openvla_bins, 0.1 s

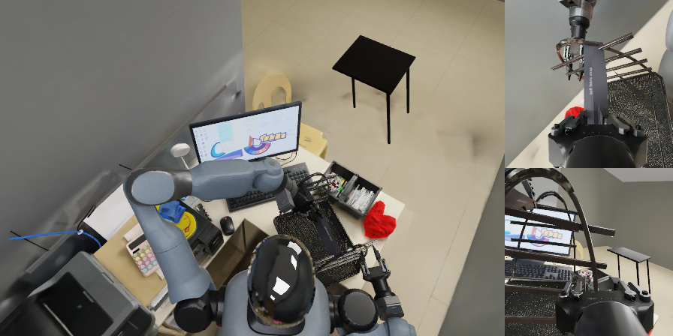R 421 294 1142, -7 -72 69, 97 -21 -12, 41. L 237 180 1097, 65 53 54, -75 54 37, 22. Camera 1400, -1 -53 -85

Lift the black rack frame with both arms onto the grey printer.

128 130 126 128 128 127 109 129 127 128 128 129 127 0
